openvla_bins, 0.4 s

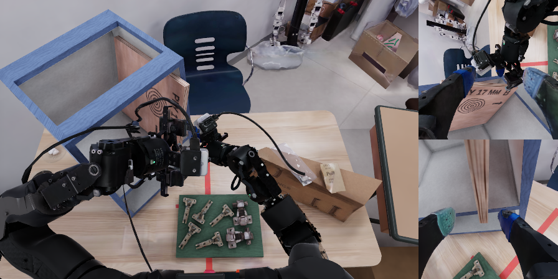R -66 7 770, -74 -21 64, 65 -48 59, 50. L -29 14 556, 59 -12 80, -5 98 19, 56. Camera 925, -1 -52 -85

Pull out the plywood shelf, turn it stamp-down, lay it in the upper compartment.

113 122 141 129 129 125 136 128 128 128 128 128 128 151
